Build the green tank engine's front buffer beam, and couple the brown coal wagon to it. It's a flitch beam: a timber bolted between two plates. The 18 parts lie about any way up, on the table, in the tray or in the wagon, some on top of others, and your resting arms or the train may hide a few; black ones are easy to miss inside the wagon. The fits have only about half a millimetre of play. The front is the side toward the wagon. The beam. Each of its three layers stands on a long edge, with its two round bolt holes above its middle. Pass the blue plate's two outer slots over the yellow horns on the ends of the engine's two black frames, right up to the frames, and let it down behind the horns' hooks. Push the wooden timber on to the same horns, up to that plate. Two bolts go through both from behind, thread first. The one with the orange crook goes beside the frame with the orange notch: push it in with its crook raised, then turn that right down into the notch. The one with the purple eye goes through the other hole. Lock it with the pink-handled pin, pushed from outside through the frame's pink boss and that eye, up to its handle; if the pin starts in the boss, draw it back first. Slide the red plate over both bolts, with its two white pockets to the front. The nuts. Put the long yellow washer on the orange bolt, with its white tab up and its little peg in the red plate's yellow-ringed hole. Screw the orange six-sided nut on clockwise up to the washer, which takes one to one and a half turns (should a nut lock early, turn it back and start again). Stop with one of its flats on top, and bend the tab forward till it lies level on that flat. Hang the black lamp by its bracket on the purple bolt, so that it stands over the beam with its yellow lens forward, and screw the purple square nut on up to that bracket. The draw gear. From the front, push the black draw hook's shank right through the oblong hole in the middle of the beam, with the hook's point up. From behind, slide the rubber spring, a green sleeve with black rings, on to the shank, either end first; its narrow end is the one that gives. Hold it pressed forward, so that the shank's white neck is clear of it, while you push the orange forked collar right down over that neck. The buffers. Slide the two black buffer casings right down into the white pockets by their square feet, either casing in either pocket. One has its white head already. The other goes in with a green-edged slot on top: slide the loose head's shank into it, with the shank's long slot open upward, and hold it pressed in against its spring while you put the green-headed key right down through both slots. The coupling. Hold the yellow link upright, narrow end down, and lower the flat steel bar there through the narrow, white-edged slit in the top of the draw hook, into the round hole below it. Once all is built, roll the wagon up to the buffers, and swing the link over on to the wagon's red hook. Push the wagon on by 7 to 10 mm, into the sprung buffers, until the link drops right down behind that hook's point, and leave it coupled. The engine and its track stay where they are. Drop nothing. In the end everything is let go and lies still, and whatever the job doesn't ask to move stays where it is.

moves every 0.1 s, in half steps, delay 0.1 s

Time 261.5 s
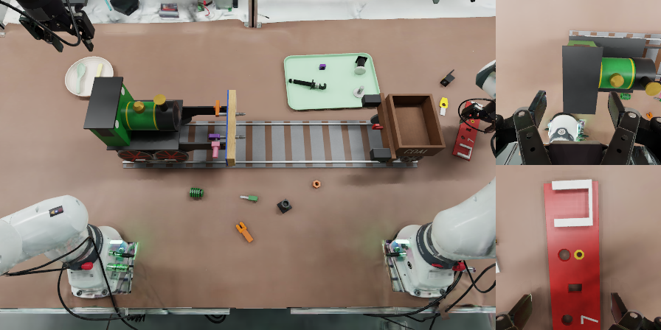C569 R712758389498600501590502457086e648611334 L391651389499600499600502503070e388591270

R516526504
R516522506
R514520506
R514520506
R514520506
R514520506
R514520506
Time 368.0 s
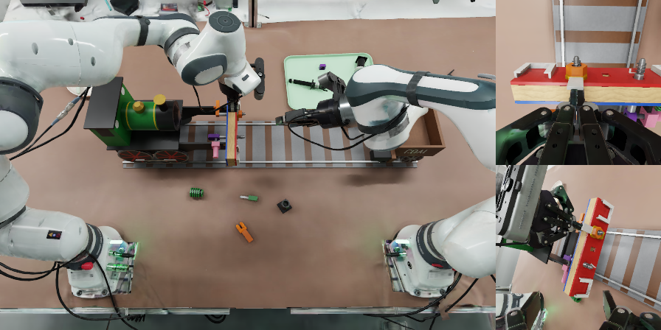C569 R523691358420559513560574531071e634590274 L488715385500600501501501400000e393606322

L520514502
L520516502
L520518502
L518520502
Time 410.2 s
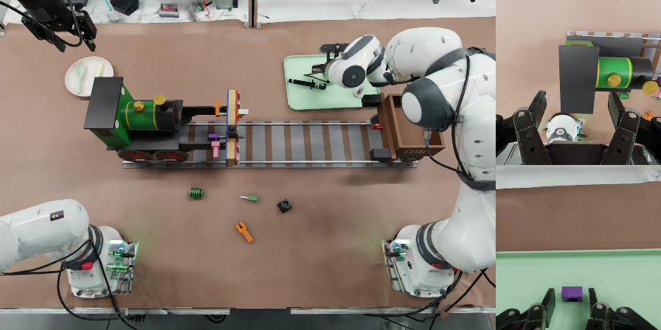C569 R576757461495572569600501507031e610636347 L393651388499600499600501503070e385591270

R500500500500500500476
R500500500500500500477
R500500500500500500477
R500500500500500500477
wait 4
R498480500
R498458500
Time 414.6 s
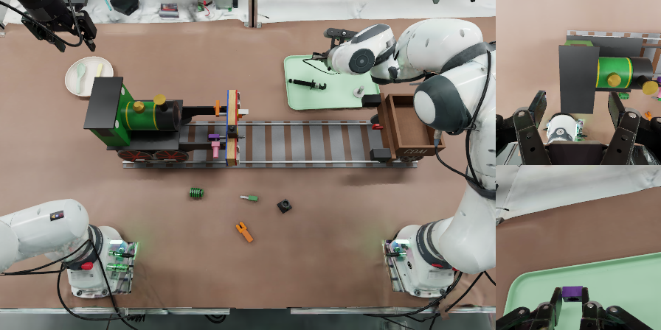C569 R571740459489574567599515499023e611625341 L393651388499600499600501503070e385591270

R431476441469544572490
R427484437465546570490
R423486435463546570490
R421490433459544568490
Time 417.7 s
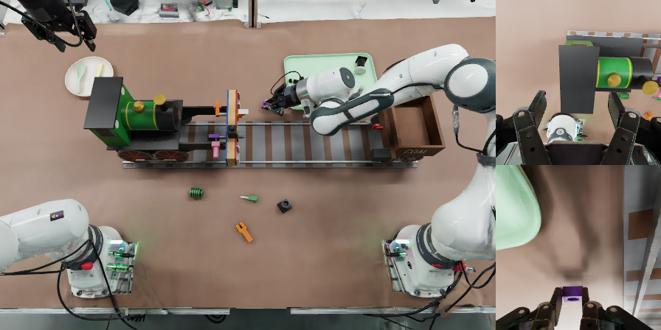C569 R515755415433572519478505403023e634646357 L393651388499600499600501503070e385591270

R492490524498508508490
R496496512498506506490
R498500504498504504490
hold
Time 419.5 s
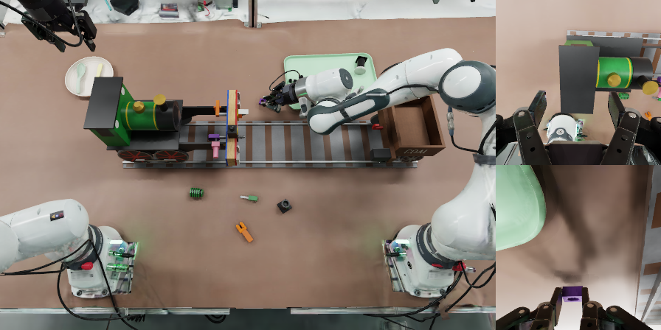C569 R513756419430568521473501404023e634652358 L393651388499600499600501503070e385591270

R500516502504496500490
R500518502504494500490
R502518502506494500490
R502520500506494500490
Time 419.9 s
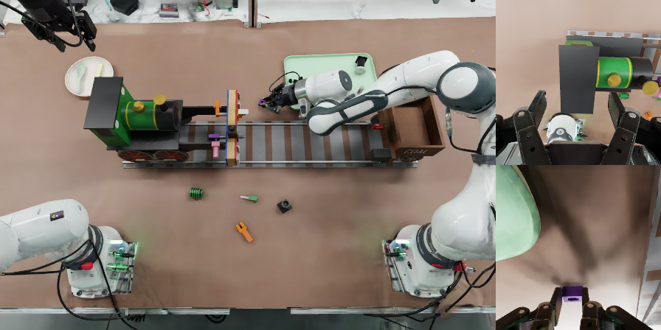C569 R512759419429568521472501404023e634654359 L393651388499600499600501503070e385591270

R502516500506494500490
R502514498504494498490
R502514498504494498490
R502514498504494498490
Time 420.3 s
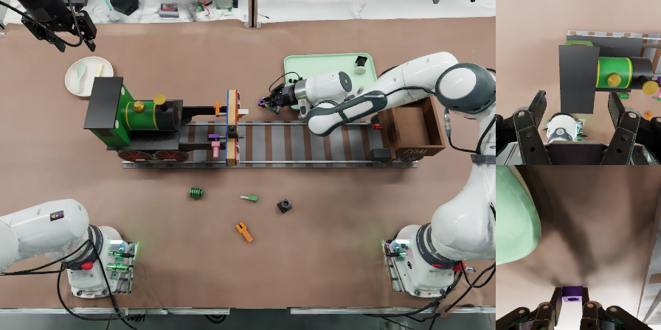C569 R512759419429567521472501404023e634655359 L393651388499600499600501503070e385591270

R504514498504494498490
R504514498504494498490
R504514496504494496490
R504514496504494496490
R504514496504494496490
R504514496504494496490
R504514496504494496490
R504514496504494498490
R500500500500500500490
hold
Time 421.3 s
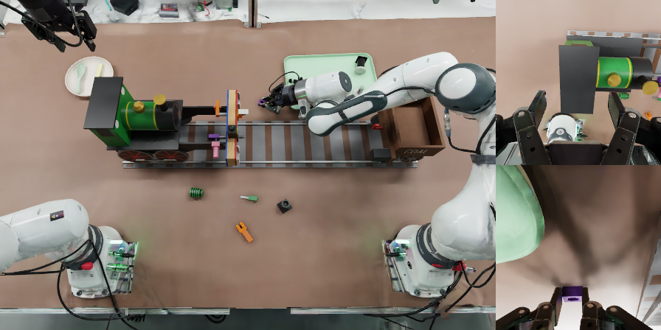C569 R512759419429567521473502404023e634655359 L393651388499600499600501503070e385591270

hold
hold
R500500500500500500527
R500500500500500500527
R500500498500500500527
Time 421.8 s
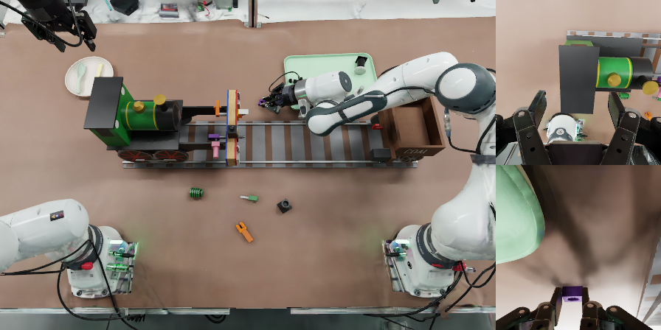C569 R512759420429567522473502404023e634655359 L393651388499600499600501503070e385591270

R500500498500500500521
R500498500502498500509
hold
R500496500
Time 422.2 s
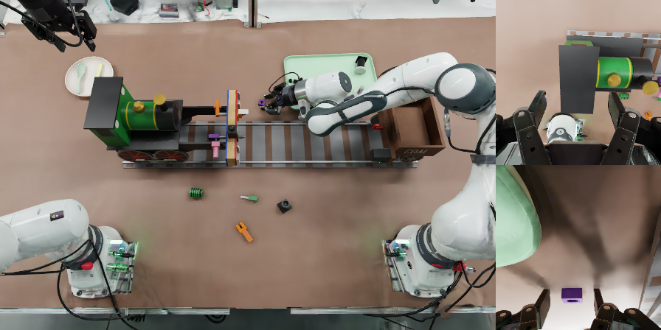C569 R512759419429567521472501404050e634656359 L393651388499600499600501503070e385591270

R500496502
R500496502
R500496502
R500496502
R500496502
R516480496
R534464490
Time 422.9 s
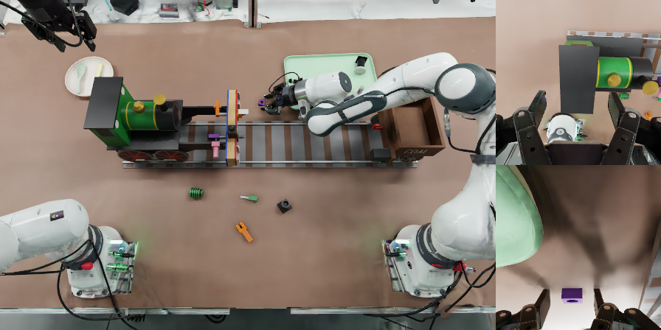C569 R512759419429567521473502404050e635655359 L393651388499600499600501503070e385591270

R548452484500500496500
R558442475498500492500
R544448472492498472500
R526456472488498456500
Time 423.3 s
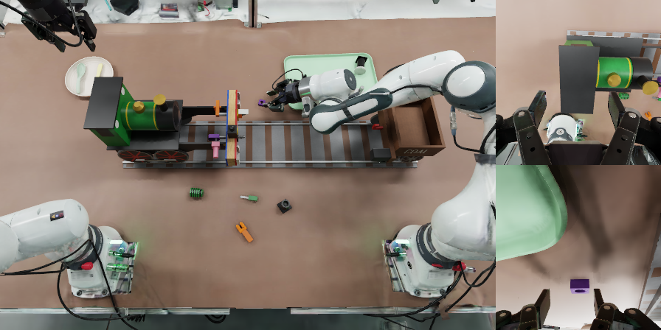C569 R516755421429566522472502404050e636652358 L393651388499600499600501503070e385591270

R506462476485498442500
R494460484485500436500
R490458498487504434500e357384417
R490458512489508434500e357414421
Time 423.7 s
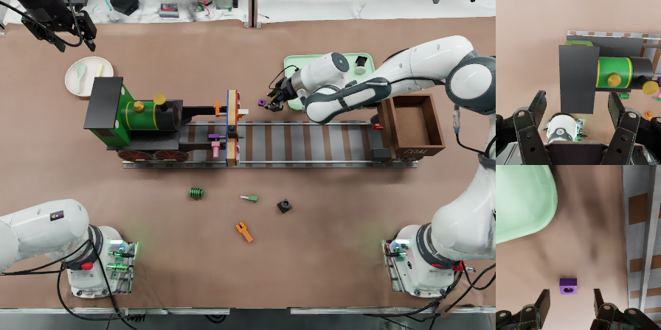C569 R515753416446583512478500403050e628639353 L393651388499600499600501503070e385591270

R492460520493508442500
R492464522494508448500
R498474524494508456500
R504486526492510462500e422518473
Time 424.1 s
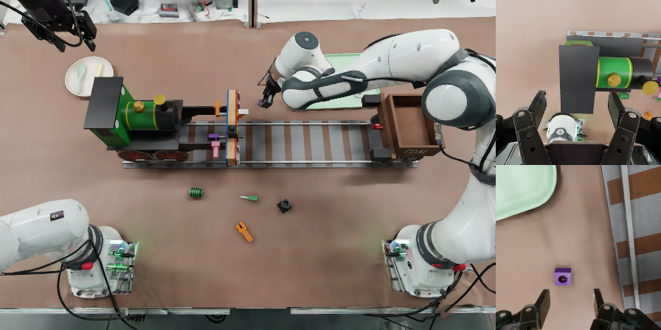C569 R511748415472596507479500402050e610630344 L393651388499600499600501503070e385591270

R506492530494510468500e428526477
R500498530496510472500
R492500526498506474500
R492502524498506476500
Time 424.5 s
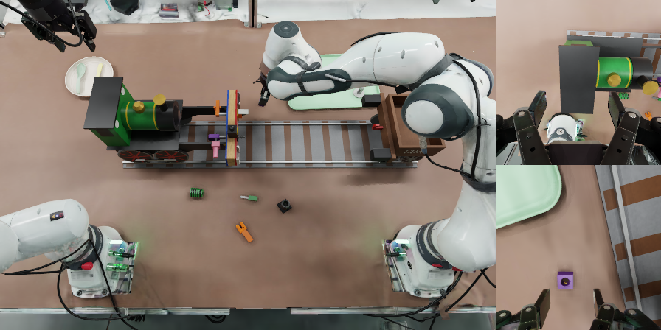C569 R512747416487599502478500402050e601633341 L393651388499600499600501503070e385591270

R494524526500508482500
R498546530502508488500
R504540530504510492500e466540498
R508528528504510494500e472526494
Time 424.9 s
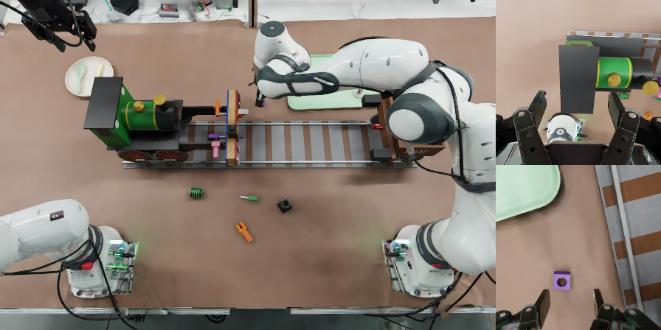C569 R510751416494600499479498402050e596638341 L393651388499600499600501503070e385591270

R506504526506508496500
R500488524506504498500
R500480522506504498500
R504482522506504498500
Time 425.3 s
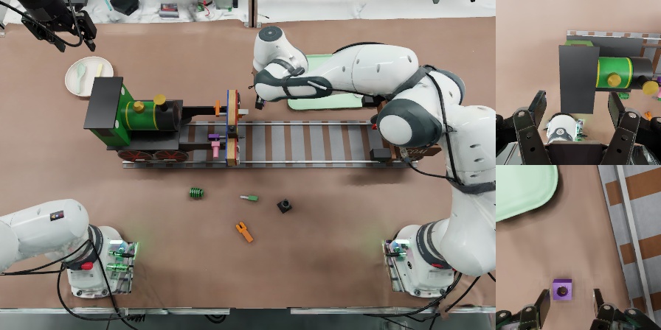C569 R510756416495600499477498403050e593642341 L393651388499600499600501503070e385591270

R508486520506504498500
R508486520506502496500
R508486518506502496500
R508486518506502496500
R508486518506504496500
R508486518506504498500
R508486520506504498500
R508486520506504498500
R508486518506504498500
R508486518504504498500
R508486518504504498500
R508486518504504498500
R508486518506504496500
R508486520506502496500
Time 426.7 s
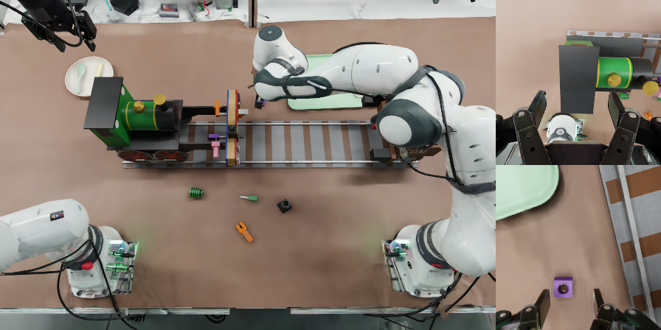C569 R510755417495600500477498403050e593642341 L393651388499600499600501503070e385591270

R506488516504502498500
R504488512
R506490510
R506490510
R506490510
R506500514504504496500
R508508518504504496500
R508514518504506494500
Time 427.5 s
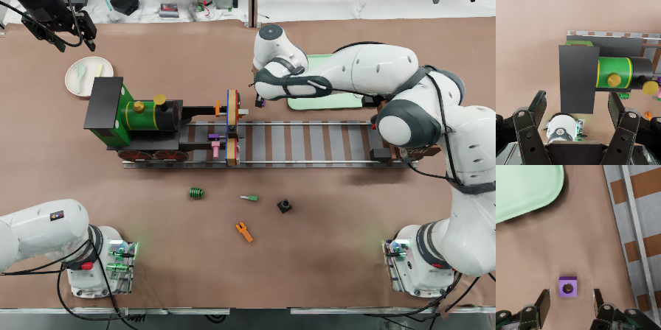C569 R510755418495600501476500403050e593642341 L393651388499600499600501503070e385591270

R504518516504506496500
R502522514504506496500
R500522512502504498500e474520490
R498520512504504498500e474518488
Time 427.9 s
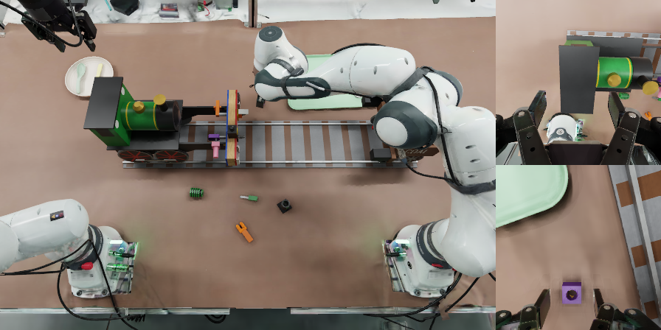C569 R512757419497600501476500403050e592643341 L393651388499600499600501503070e385591270

R496518514
R494510512
R494506512
R498502514
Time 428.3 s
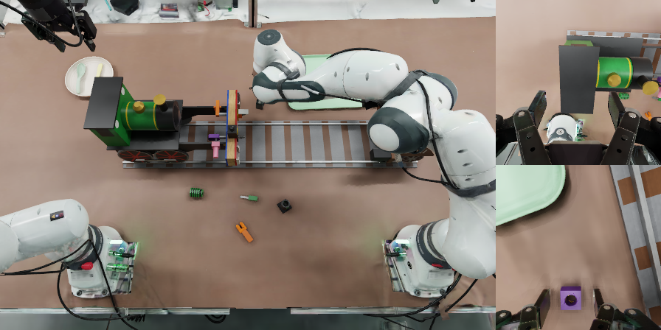C569 R511760419498600501475501403050e590645339 L393651388499600499600501503070e385591270

R500500514
R500498512
R498500512
R498500512
R498500512
R500500510
R500500510
R500500510
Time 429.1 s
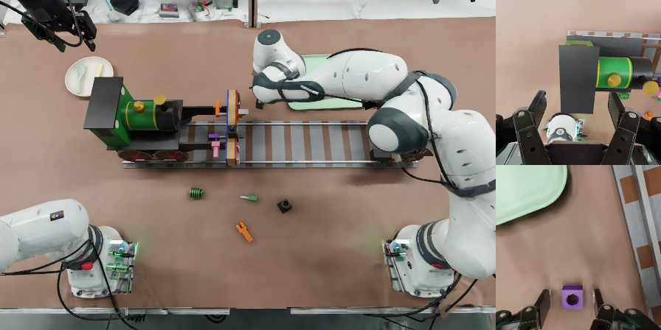C569 R511760420498600502475501403050e590645339 L393651388499600499600501503070e385591270

R498500508
R498500508
R498500506
R498502506
R498502506
R498502504
R498500504
R498500504
R500500504
R500500504
R500500504
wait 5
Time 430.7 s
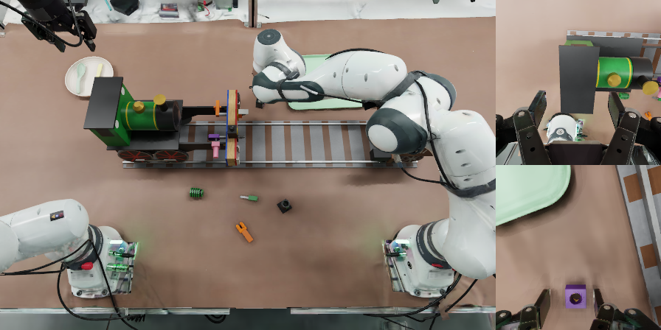C569 R511760421498600503475502403050e589645339 L393651388499600499600501503070e385591270

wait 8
R498502498498502500500
R498506498
R498506498
R498504498
hold
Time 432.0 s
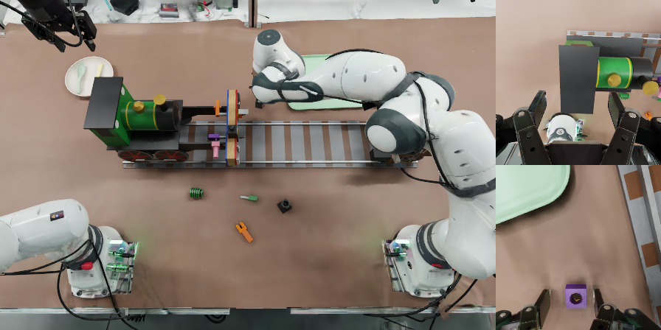C569 R511761421497600503474502403050e589646339 L393651388499600499600501503070e385591270

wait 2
R500498496
R502498496
R502500496
R502500496
R502500496
R502500496
R502500496
hold
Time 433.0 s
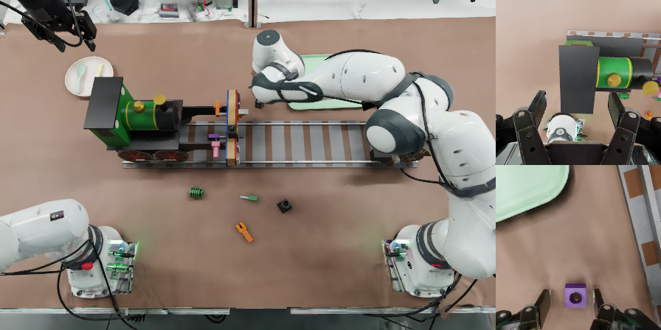C569 R511761421497600502474502403050e589647340 L393651388499600499600501503070e385591270

hold
hold
hold
R500498500500500500460
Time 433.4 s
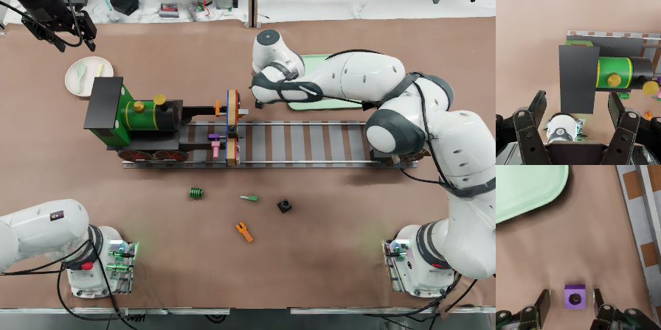C569 R511761421498600502474501403050e589647340 L393651388499600499600501503070e385591270

R500500500500500500460
R500500500500500500460
R500500500500500500464
R500500500500500500477
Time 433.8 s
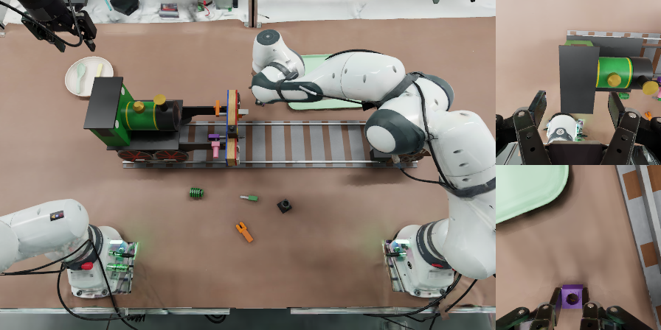C569 R511761421498600502474501403024e589647340 L393651388499600499600501503070e385591270

R500500500500500500477
R500500500500500500477
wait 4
R500480500
R500460498
R500440498
R504426496
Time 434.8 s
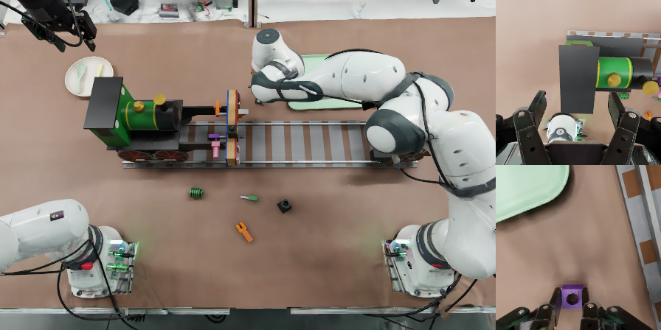C569 R510759421498600502474501403023e589646339 L393651388499600499600501503070e385591270

R508418494
R510418492e502444472
R510440490e500454476
R514464490
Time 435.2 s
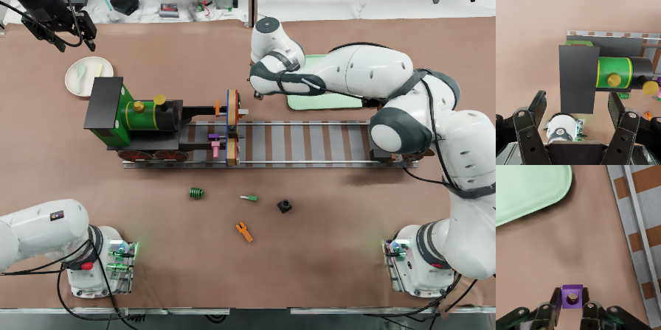C569 R509750421497600502473501404023e590642338 L393651388499600499600501503070e385591270

R516482490
R518494492
R520496494
R520496494
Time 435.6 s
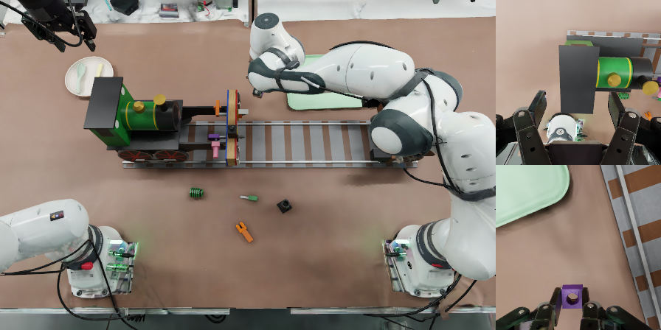C569 R508746421497600502472501404023e589641337 L393651388499600499600501503070e385591270

R518496492
R518496492
R518496492
R518496492
R518496492
R516494492
R512492492
R506492494
R504496496
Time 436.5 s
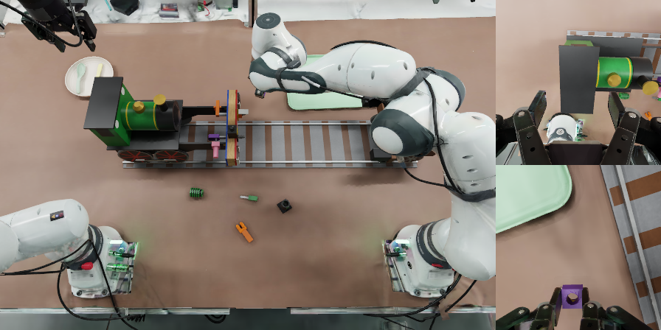C569 R511746421498600502473501404023e589639336 L393651388499600499600501503070e385591270

hold
hold
hold
hold
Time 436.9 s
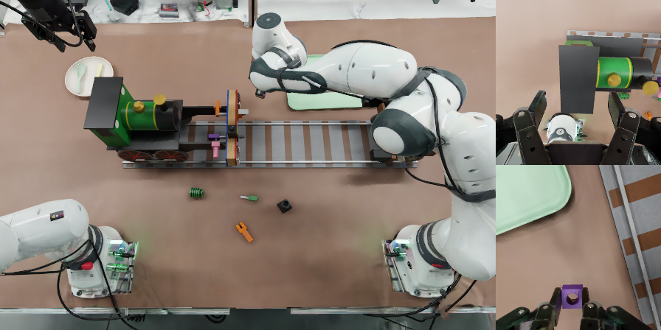C569 R511746420498600501473501404023e589639336 L393651388499600499600501503070e385591270

hold
hold
hold
hold
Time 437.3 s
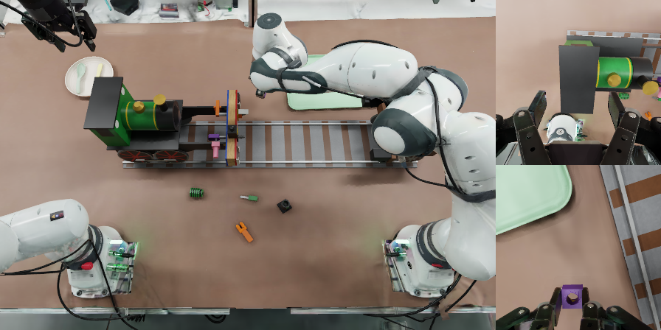C569 R511746420498600502474501403023e589638336 L393651388499600499600501503070e385591270

hold
hold
hold
R498454490502482510490
R496410478504462518490
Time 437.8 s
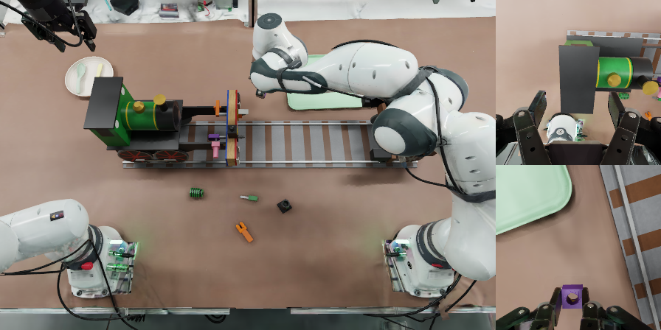C569 R511746420497600502475502403023e590637335 L393651388499600499600501503070e385591270

R498368464506444526490
R506344450506436530490
R511338440510430534490
R515346436514426536490
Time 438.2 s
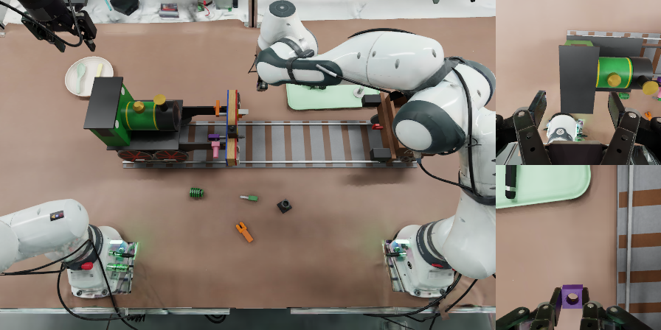C569 R508732419486599504497504400023e595627333 L393651388499600499600501503070e385591270

R515364432518424536490
R513380432524424536490
R511396432528426536490e575420435
R507408434534428536490e565432435
